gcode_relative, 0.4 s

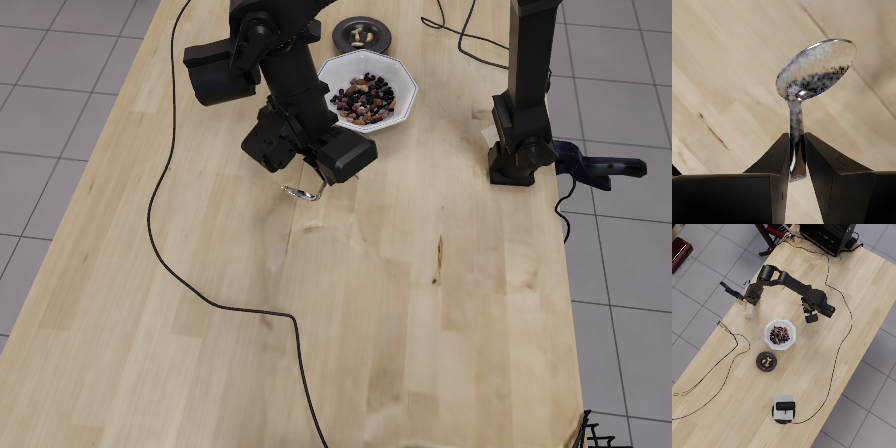R 281 87 87, -27 24 -93, 64 -68 -36, 9. Camera 247 418 597, 3 -45 -89, -100 -7 0

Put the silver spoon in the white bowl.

G91 G1 X-3.1 Y-15.0 Z2.4 A0.0 B-0.2 C-2.5 S1.7
